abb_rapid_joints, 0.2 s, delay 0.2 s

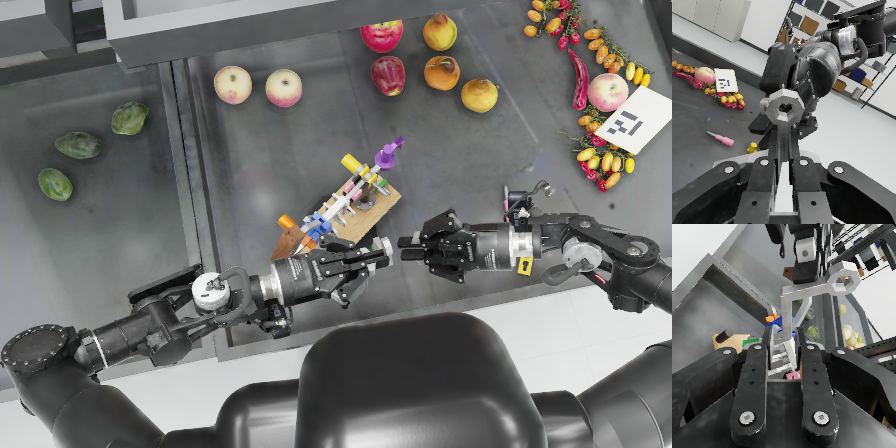R joints 38 -54 13 94 -3 41 -5, 275 -103 332, 13 92 -36, 66 19 73, 22. L joints -38 30 -13 -102 -72 -6 16, 257 -53 364, 17 -97 -15, -88 -22 42, 10. Camera 95 30 1314, 23 -2 -97, -9 -100 0
T_ROB_R: MoveAbsJ [37.9,-54.2,13.5,94.1,-3.1,40.7,-5.0], vmax, fine, tool0;
T_ROB_R: g_MoveTo 22.1;
T_ROB_L: MoveAbsJ [-37.7,30.4,-12.7,-102.0,-72.0,-5.9,16.4], vmax, fine, tool0;
T_ROB_L: g_MoveTo 9.5;

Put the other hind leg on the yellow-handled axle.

T_ROB_R: MoveAbsJ [37.2,-49.3,14.0,93.1,-6.2,37.1,-2.8], vmax, fine, tool0;
T_ROB_R: g_MoveTo 21.7;
T_ROB_L: MoveAbsJ [-37.7,30.4,-12.7,-102.0,-72.1,-5.9,16.4], vmax, fine, tool0;
T_ROB_L: g_MoveTo 0.0;
